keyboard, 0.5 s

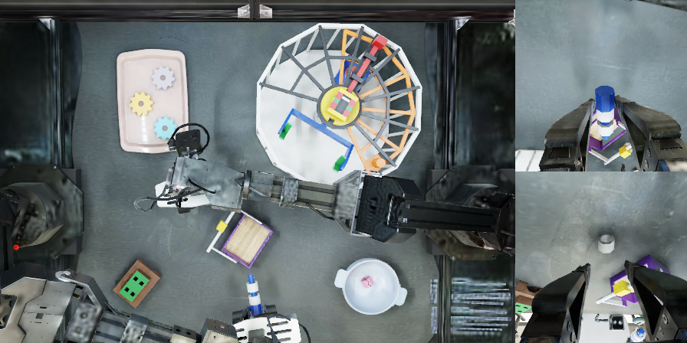R -100 837 -88, 4 96 -28, 98 1 18, 37. L 4 796 -299, -1 100 0, -99 -1 -17, 21. Camera 897, 1 100 -3, 100 -1 0

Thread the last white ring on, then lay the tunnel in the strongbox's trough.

R> f3 w1 L> x21
